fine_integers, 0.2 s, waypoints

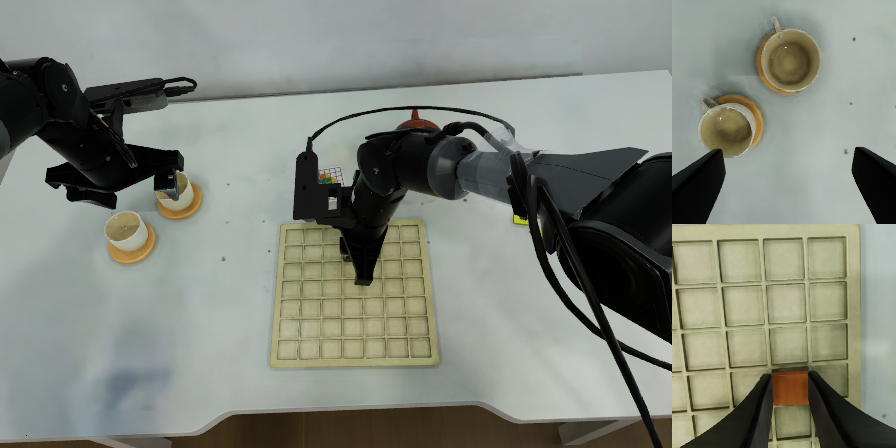R 364 9 20, 8 24 -97, 100 -4 7, 24. L 411 288 120, 17 -2 -99, 6 -100 3, 83. Camera 20 -2 630, 54 4 -84, -3 -100 -7
36425,866,2023,-21582,-20895,-3340,2403,41069,28791,11967,31032,971,2667,8304

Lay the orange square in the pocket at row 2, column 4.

36392,838,2017,-21582,-20895,-3340,3740,41085,28800,11946,31023,986,2666,8366
